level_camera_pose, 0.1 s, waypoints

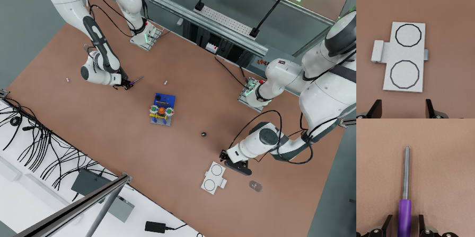R -381 955 465, 36 90 26, 60 0 -80, 36. L 284 819 -106, -17 90 -40, -90 2 43, 58. Camera 971, 0 98 19, 100 1 0
R405739366536590526560500420036 L571705223483590460410502543058

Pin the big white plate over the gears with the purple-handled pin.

R405738367536589527560500420035 L582706206478588458412500547058
